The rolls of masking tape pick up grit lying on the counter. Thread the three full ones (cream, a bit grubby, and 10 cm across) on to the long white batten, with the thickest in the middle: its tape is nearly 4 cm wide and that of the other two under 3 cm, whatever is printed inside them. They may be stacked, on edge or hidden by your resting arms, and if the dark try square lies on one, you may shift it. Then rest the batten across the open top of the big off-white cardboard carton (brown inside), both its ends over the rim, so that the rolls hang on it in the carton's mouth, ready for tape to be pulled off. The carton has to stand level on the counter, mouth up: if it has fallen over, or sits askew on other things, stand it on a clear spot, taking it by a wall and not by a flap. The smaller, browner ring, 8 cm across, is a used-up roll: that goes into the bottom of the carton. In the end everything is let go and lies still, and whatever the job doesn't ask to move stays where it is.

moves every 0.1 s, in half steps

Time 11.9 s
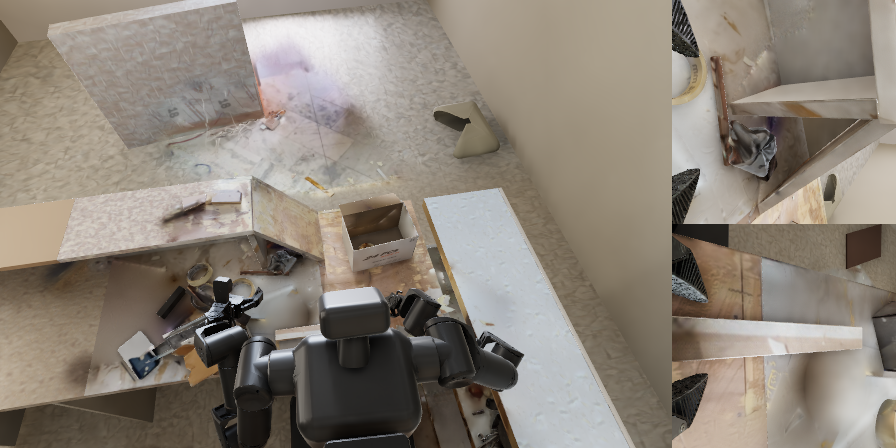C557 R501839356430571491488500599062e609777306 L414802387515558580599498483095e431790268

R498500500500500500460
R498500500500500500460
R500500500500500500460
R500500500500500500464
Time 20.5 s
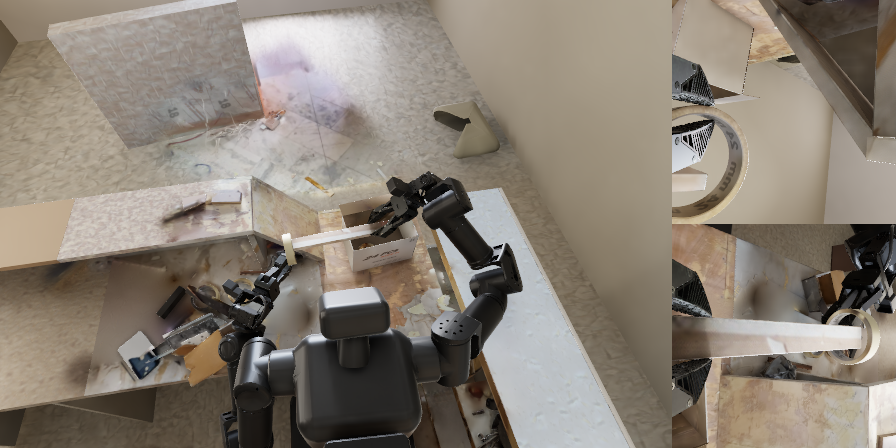C557 R521756411431571486480500598038e605745357 L458772399544519588498403523015e435790264

L605496517
L610490520e522510518
L608488520e509508521
L614492515
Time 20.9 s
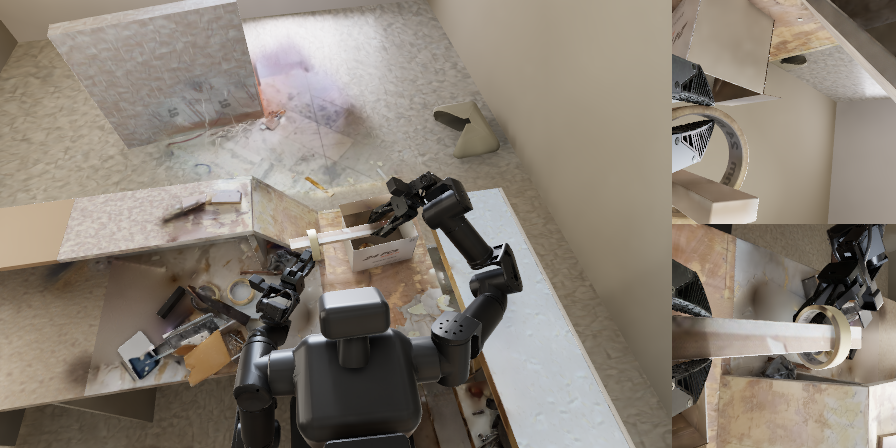C557 R521756411431571486480500598038e605745357 L478772403543520588499403522015e441792268

L613490517
L608492520e535512535
L606494521e524510539
L591498514
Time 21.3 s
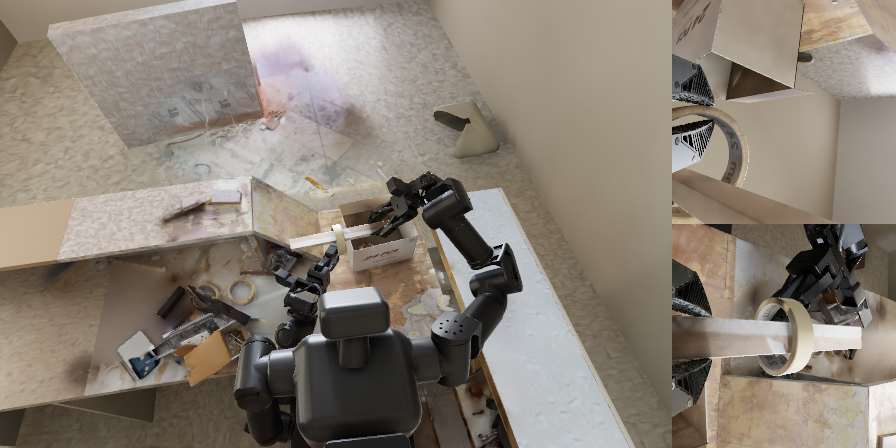C557 R521756411431571486480500598038e605745357 L498772407544519588498403522015e448794274

L571500511
L545510509e491504520
L531514508e470506522
L518510502502502500516
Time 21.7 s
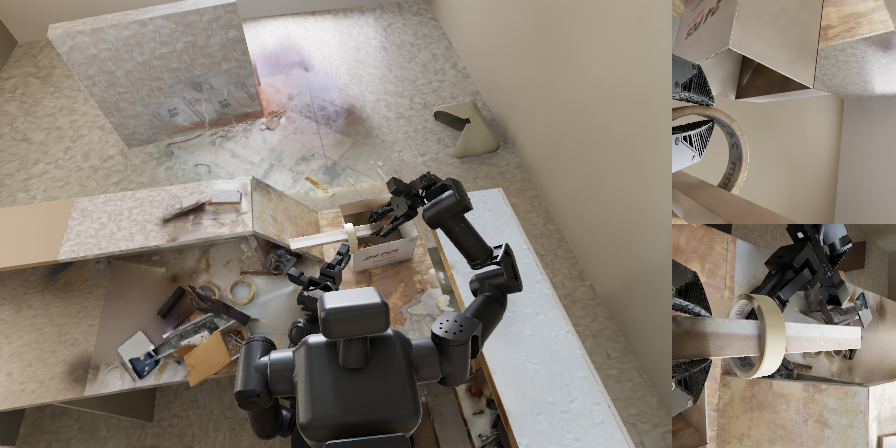C557 R521756411431571485480500598038e605745357 L507773409545518588497402522015e449795278

L508502500500502500516
L502504500500500500514
L502500500500500500506
hold
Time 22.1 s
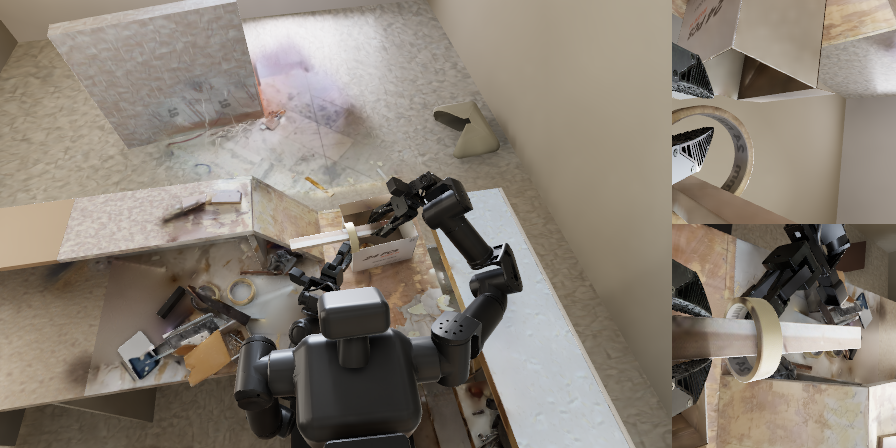C557 R521756410431571485480500598038e605745357 L507773409545518587497402522029e448795278

hold
hold
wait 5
L485500494
L472498487
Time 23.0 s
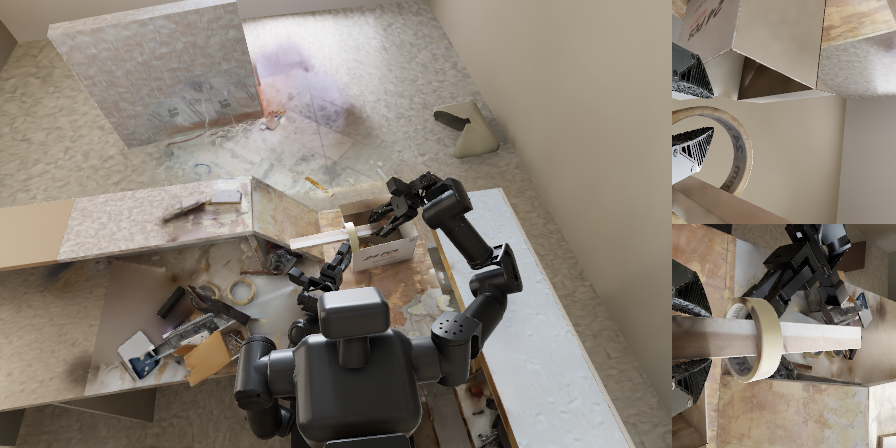C557 R521756411431571485480500598038e605745357 L506773408545518587497402522029e445794277

L444502476501504504511e410490489
L425506470502508509511e374480484
L398524479506518528509
L388540487508528543500
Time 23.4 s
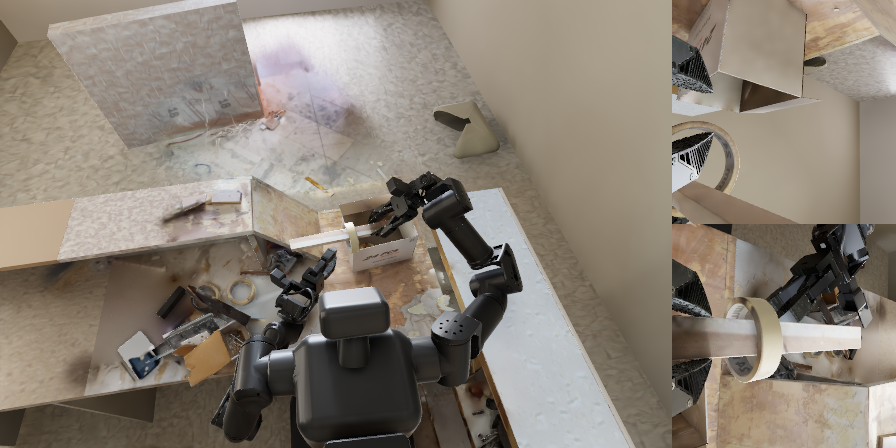C557 R521756411431571485480500598038e605745357 L491777403553522582511403519039e421788276

L365552496512532554500
L359558497509534556500
L354562500509534556500
L356560498509536556500
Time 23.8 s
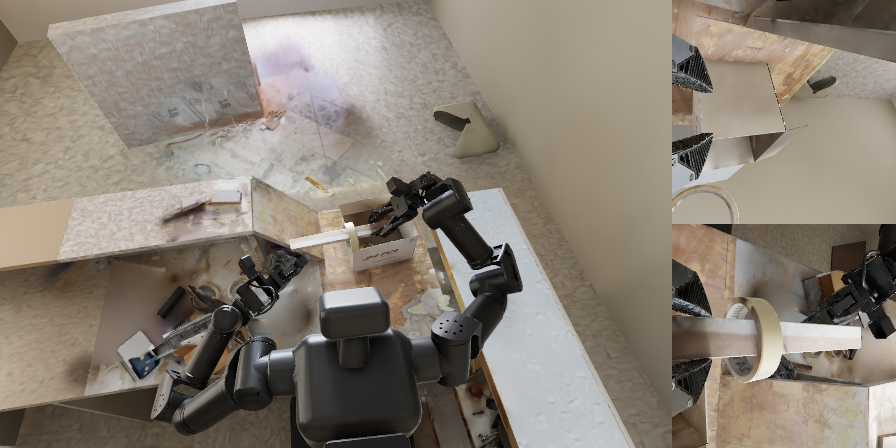C557 R521756411431571485480500598038e605745357 L465788401562538569550413503040e390767281

L357562496507536555500
L357560496507536555500e445412538
L359560497507536555500e462424540
L360552501510536554500
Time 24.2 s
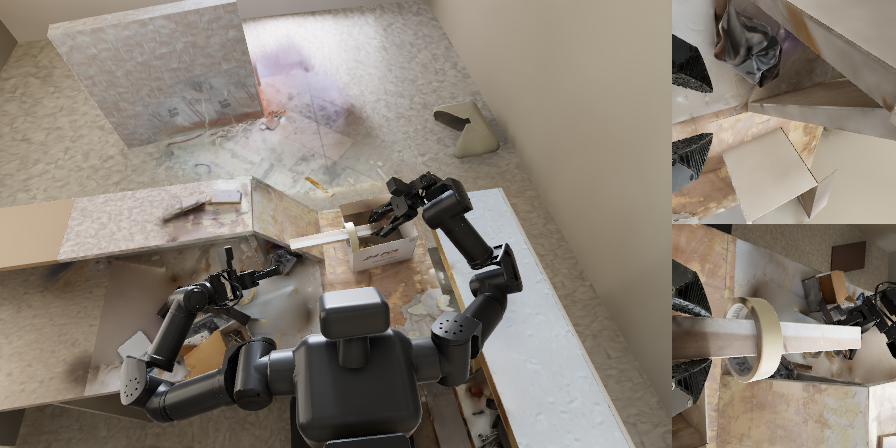C557 R521756411431571485480500598038e605745357 L437801400560559554577440480040e378748288

L365550498508538553500
L368554495506538553500
L368554493508538551500e487446521
L370556491508538551500e493462513
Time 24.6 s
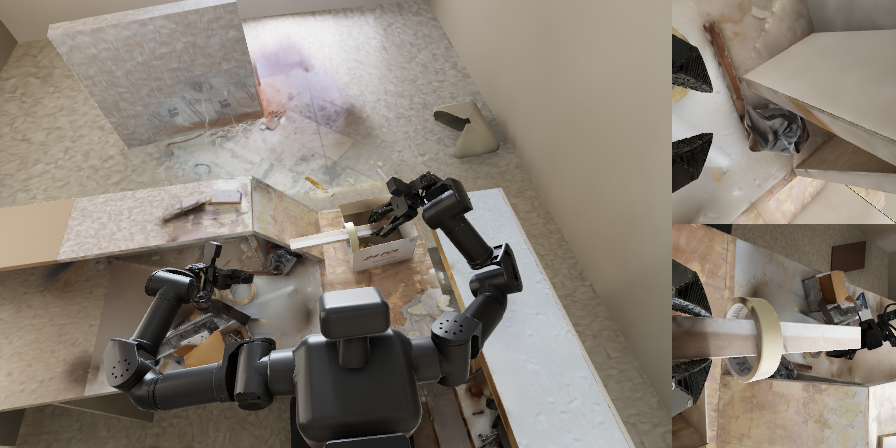C557 R521756411431571485480500598038e605745357 L409812399547577543584475453040e374735294

L385552491505534547500
L395546491504530542500
L429530495504520528500
L458520494503512515500
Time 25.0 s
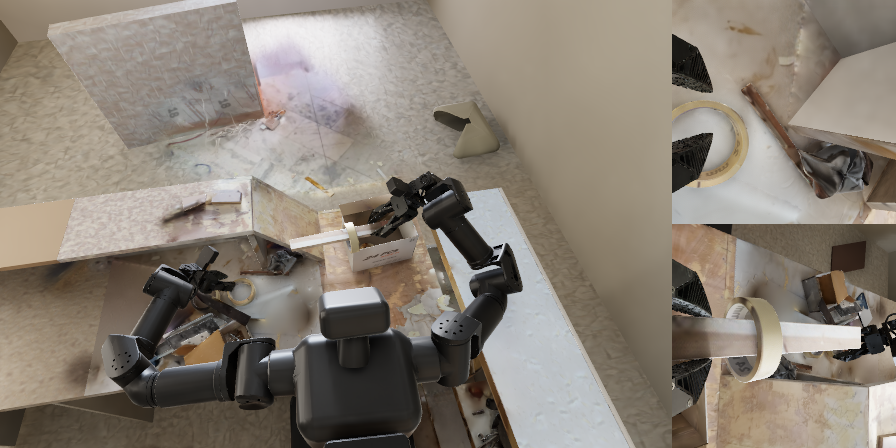C557 R521756411431571485480500598038e605745357 L391820398534586539577498437040e373732295

L480508497501506506500
L493506494
hold
hold
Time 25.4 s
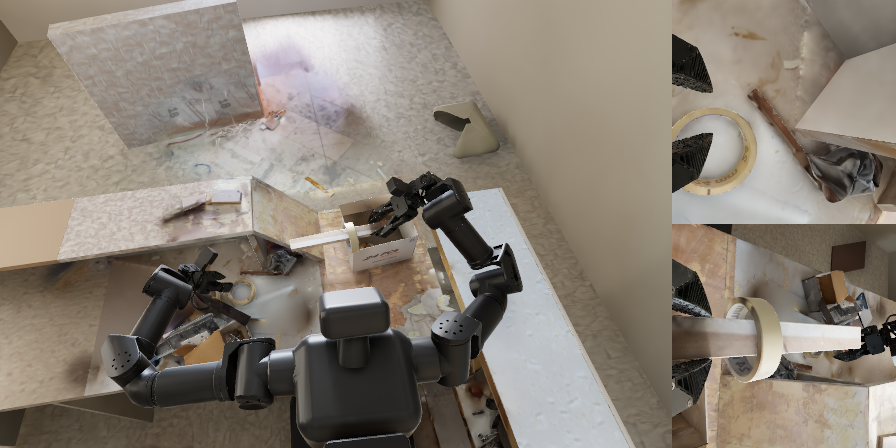C557 R521756411431571485480500598038e605745357 L389821397533587538576499435040e373733295

hold
L501510504
L502518509
L505532512
L506538516
